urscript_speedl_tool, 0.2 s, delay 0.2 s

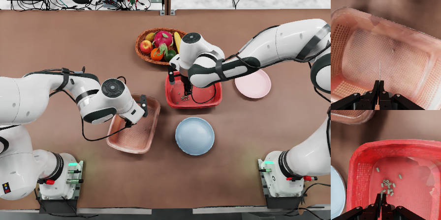R 106 967 454, 1 98 -19, -10 19 98, 5. L -168 930 302, 0 100 3, 9 3 -100, 4. Camera 1049, 0 94 35, 100 0 0

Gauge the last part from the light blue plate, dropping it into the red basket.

speedl(in_tool([0.000, -0.001, -0.005, 0.02, 0.01, 0.00]), a=5) # right
rq_move(194) # right
speedl(in_tool([0.003, 0.000, 0.110, -0.01, 0.01, 0.00]), a=5) # left
rq_move(255) # left
